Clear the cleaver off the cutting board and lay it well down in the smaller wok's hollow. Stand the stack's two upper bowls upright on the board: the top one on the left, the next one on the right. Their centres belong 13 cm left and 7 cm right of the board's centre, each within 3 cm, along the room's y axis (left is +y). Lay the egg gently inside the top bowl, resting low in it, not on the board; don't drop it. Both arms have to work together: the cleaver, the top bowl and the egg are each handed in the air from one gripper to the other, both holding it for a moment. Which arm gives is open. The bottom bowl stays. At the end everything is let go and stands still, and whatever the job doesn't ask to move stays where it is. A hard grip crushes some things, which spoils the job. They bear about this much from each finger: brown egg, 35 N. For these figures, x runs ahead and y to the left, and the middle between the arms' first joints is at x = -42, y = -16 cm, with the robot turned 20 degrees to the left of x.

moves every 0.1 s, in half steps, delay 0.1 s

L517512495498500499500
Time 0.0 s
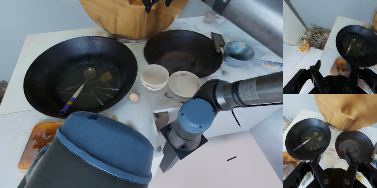C555 R512574401476588540585499553087 L355574305476588541585498553087

L536526488493500496500
L567548478487500491500
L582558474483500490500
L601572469480500489500
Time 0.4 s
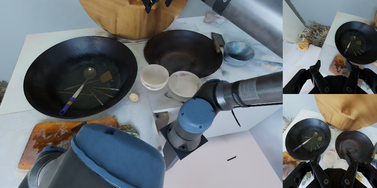C555 R512574401476588540585499553087 L363579302479591536584498554087

L609578467478502487500
L614582463478502487500
L614580463478502487500
L614580463478500487500
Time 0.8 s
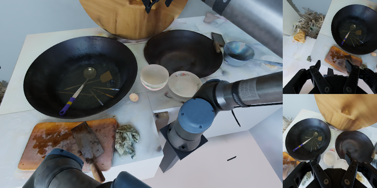C555 R512574401476588540585499553087 L383593296487596524585499553087

L614580463477500485500
L614582463477500485500
L614582463478500487500
L614582463476500488500
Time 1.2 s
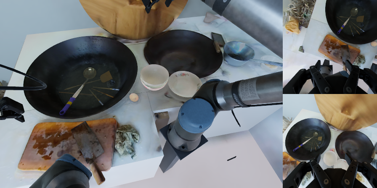C555 R512574401476588540585499553087 L404608290496599510585498553087

L614580461476500488500
L614580461475502486500
L614580463478502487500
L605574468480500487500
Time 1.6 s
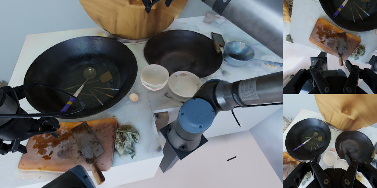C555 R512574401476588540585499553087 L424622283504600495585500553087

L596568470482500488500
L572552476485500492500
L559542480488502495500
L530522490493500498500
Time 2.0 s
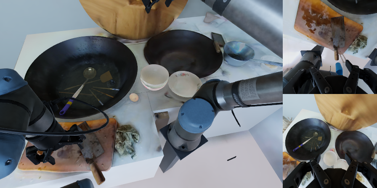C555 R512574401476588540585499553087 L441634277510598484585500553087

L512510497
hold
hold
hold
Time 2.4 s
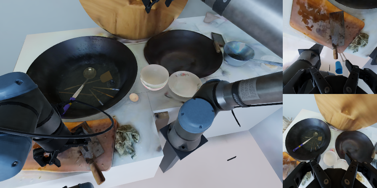C555 R512574401476588540585499553087 L443636277511598482585500553087

hold
L514516492502498499500
L528532482504494501500
L556566462507488504500
L572586452508484506500
L569608450507488504500
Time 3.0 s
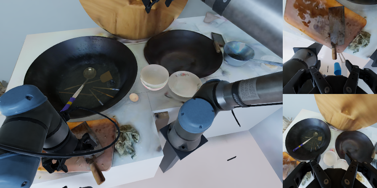C555 R512574401476588540585499553087 L449643273510598486582500557087

L556612460505490503500
L531596475
L517574485
L503536495
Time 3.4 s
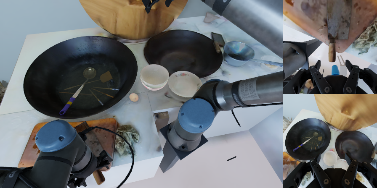C555 R512574401476588540585499553087 L458662266509599489579500561087

L501516496
hold
hold
hold
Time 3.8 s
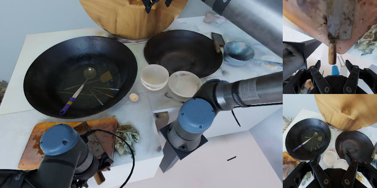C555 R512574401476588540585499553087 L459665266509599489579500562087

hold
L503512495500500500471
L504526493500500500471
L505532495500500500471
L503528495500500500487
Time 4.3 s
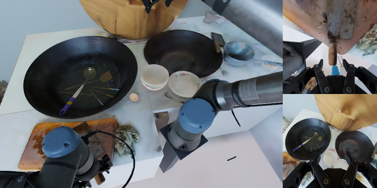C555 R512574401476588540585499553087 L459669265509599489579500562058

L501516498500500500460
L499506498500500500460
L501500502500500500460
L500500500500500500476
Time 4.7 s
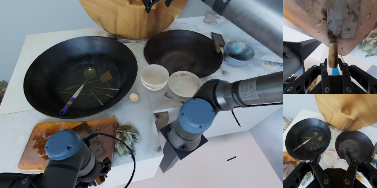C555 R512574401476588540585499553087 L459671265509599489579500562033

L501500502500500500485
L500500500500500500485
L500500500500500500485
R491504488491504498500 L499478502
R483508476483508498500 L497458503502500501490
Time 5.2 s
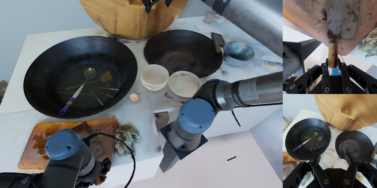C555 R512574401476589540585499552087 L459670264509599489579500562033

R467514455468514496500 L494412510
R461518446459516494500 L492386510505500505490
R448522431448520493500 L487358520505500505490
R444524424442522493500 L483356523505500505490
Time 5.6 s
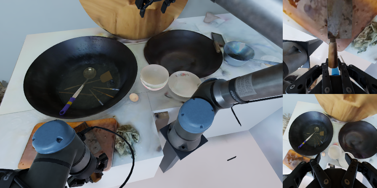C555 R505577391482597519590508543087 L458651266507599491579500562034

R440526417438526494500 L474354534505500505490
R440526417438526492500 L469358539505500505490
R438526417440526491500 L464362549505502505490
R438524417440524491500 L463364554505502503490
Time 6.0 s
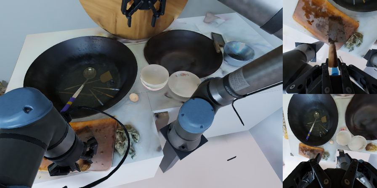C555 R494582376487598483596516522087 L453625273504600494579500561033

R438524417440524491500 L471370568507516504490
R438522417438526492500 L480374578509528504490
R438522417438526492500 L504400592511552503490
R438524417438526492500 L518420599511568503490
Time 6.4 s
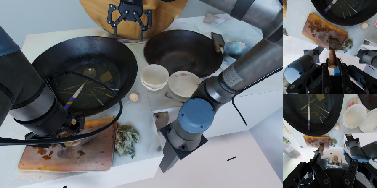C555 R483586361487585449599516500087 L449603286502600499588499548033

R440526417438524492500 L536444602511580503490
R438524417440526491500 L537452600511580503490
R445522428446522492500 L539462593511576501490
R452518438453520494500 L536464588511572501490
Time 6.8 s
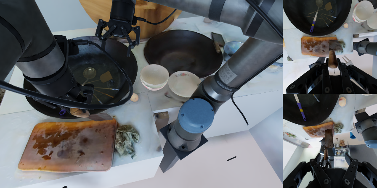C555 R473590348481564426598508482087 L455595302501600504600499506033

R465514454464514495500 L528472567507554502490
R471510462470512496500 L521478548504538501490
R484506479485506498500 L508488523502518501490
R494504491494502500500 L503494512502508499490
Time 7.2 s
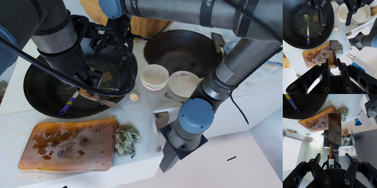C555 R467593339475545414596500472087 L460590314502600508596500472033

hold
hold
hold
hold
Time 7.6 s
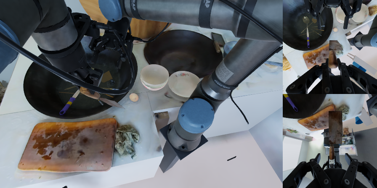C555 R467593339475545414596500472087 L460590314503600508596500472033

R496508485498502501468
R492520471496502501468
R487532452494504502470
R484536446493504504487
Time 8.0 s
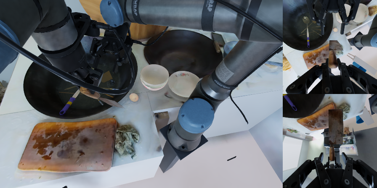C555 R465596335474544414596500471055 L460590314503600508596500472033

R482532443495502503500
R484528446
R486524448
R486524448
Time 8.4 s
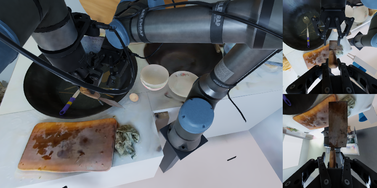C555 R462601326472541413595501470056 L460590314503600508596500472033

R488520456
R491516465
R495510483499500498460
R498504492499500498460
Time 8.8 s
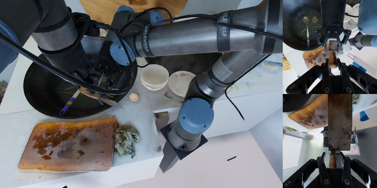C555 R460605318473541413595501470054 L460590314503600508596500472033

R500500500500500500460
R500500500500500500474
R500498500501500502485
R500498500500500500485
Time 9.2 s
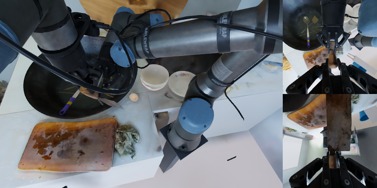C555 R460605318473541413595500470027 L459590314502600508596500472033

R500498500500500500485
hold
L500500500500500500531
L500500500500500500531
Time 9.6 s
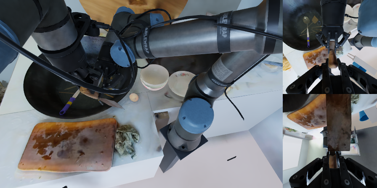C555 R460605318473542413595500470027 L460590314503600508596500472033

L499484498500500500531
L499468496500500500521
R512502515504500501490 L498442494500500500509
R525506533508498500490 L498428494
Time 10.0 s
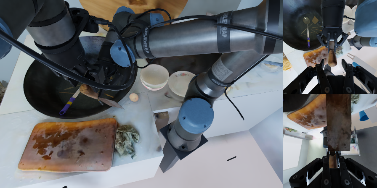C555 R460605318473542413595500470027 L460586314503600508596500472064

R551514567518496497490 L497434495
R567518588524492496490 L497452497
R583522608528492495490 L498478499
R586524613529490494490 L500490500
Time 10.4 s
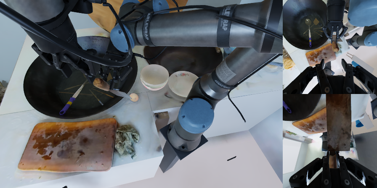C555 R472608333477554419597502474027 L459575313503600509596500472064

R589524617529492494490
R589524617531490494490
R589524617529490494490
R590524619529490494490
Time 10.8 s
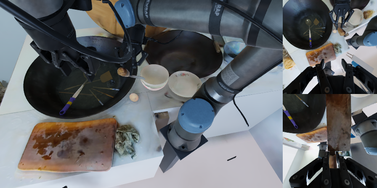C555 R486611351483567428598502479027 L459575313503600508596500472064

R590524619529492494490
R590524619529492494490
R589526617529490494490
R589528617529490494490
